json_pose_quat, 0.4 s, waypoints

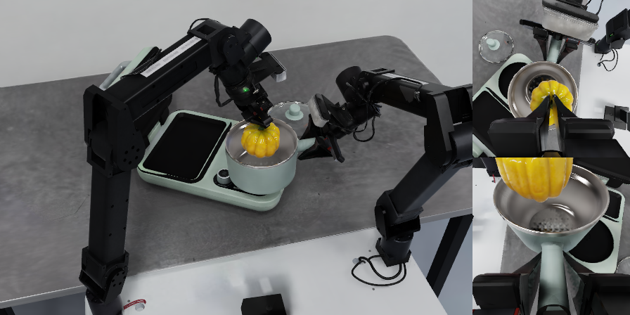R 220 -162 138, 11 70 -70, 99 -9 6, 28. L 209 -66 249, 4 -44 -90, -99 -14 2, 3. Camera -630 192 963, 71 -17 -68, -23 -97 0
{"right": {"position": [0.220, -0.162, 0.138], "rotation": [0.241, -0.675, -0.629, -0.302], "gripper": 0.028}, "left": {"position": [0.209, -0.066, 0.249], "rotation": [0.156, 0.737, -0.637, 0.164], "gripper": 0.003}}

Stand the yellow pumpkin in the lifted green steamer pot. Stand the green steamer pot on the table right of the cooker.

{"right": {"position": [0.203, -0.154, 0.143], "rotation": [0.292, -0.659, -0.626, -0.297], "gripper": 0.000}, "left": {"position": [0.208, -0.069, 0.209], "rotation": [0.161, 0.729, -0.642, 0.174], "gripper": 0.000}}
